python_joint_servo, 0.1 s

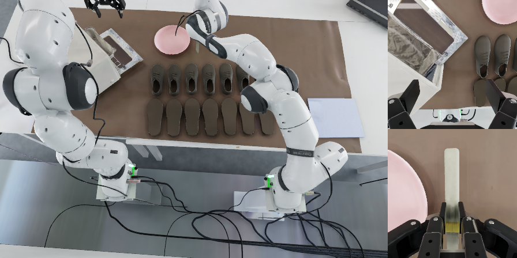R joints 35 60 -6 -41 3 115 33, 717 54 67, 20 10 -97, 1 -99 -10, 18. L joints -4 2 1 -90 -2 89 1, 555 409 332, -8 -3 -100, 0 -100 3, 88. Camera -180 20 1085, 33 2 -94, 6 -100 0
right.servo_j([0.603, 1.051, -0.101, -0.713, 0.057, 2.007, 0.579])
right.gripper.move(0.018)
left.servo_j([-0.067, 0.039, 0.009, -1.566, -0.040, 1.547, 0.012])
left.gripper.move(0.088)

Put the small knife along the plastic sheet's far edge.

right.servo_j([0.603, 1.059, -0.101, -0.701, 0.059, 2.009, 0.578])
right.gripper.move(0.000)
